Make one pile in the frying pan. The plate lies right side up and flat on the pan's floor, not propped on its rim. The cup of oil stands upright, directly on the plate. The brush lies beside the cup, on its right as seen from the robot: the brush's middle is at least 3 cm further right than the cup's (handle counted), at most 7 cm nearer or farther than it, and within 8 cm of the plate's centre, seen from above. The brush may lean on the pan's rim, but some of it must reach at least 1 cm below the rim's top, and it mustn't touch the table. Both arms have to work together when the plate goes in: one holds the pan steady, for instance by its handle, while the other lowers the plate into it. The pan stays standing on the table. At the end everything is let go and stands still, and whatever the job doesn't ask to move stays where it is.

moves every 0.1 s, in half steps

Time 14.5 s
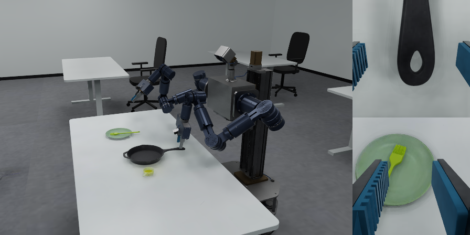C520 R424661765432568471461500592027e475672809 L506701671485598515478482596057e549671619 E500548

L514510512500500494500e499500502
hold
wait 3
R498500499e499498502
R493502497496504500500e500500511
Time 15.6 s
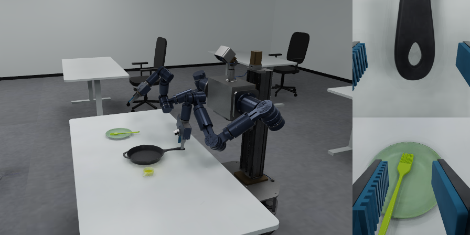C520 R419664762431565467469514594027e476674819 L507702671487598515477482596057e549671619 E500548

R475534483474514494500e511506563
R476544484470514488500e515504569
R481552483468514484500e519502573
R484560487466514482500e522500576
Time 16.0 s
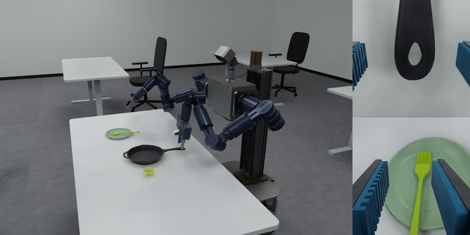C520 R415672758433563461480535591027e479675831 L507702671487598515477482596057e549671619 E500548

R490570492464516476500e528498579
R496576498463518474500e529494575
R500578504464520472500e532490574
R504574510466520468500e531486565
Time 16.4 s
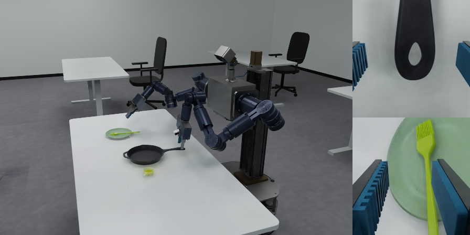C520 R414688756439563452502562579027e485674847 L507702671487598515477482596057e549671619 E500548

R506570516467520469500e531484561
R509568521469522470500e533484557
R510560524472520473500e531484550
R509550525476518475500e528484542
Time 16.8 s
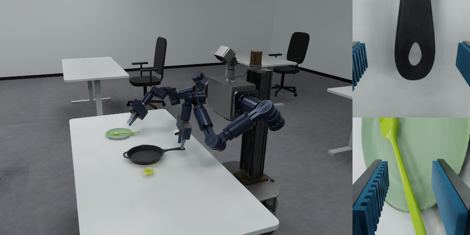C520 R416702759446564446529575560027e491670859 L507702671487598515477482596057e549671619 E500548

R508538523481516479500e521486533
R506528518485512485500e516488524
R504514510492506492500e510494513
R502506505e504496506
